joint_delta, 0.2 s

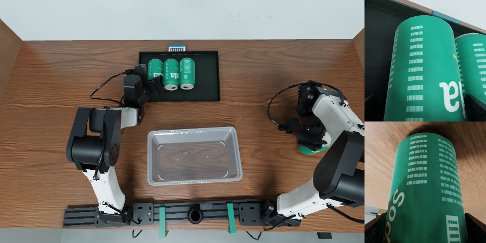R joints -16 104 68 -63 38 -76, 244 -429 88, -29 -54 -79, 88 -47 0, 67. L joints -8 121 56 37 10 -22, 521 168 59, 85 -26 -45, -7 -91 41, 77. Camera 49 34 808, 35 1 -94, 0 -100 -2

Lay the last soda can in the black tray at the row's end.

R500500500500500500494 L500500500500500500499
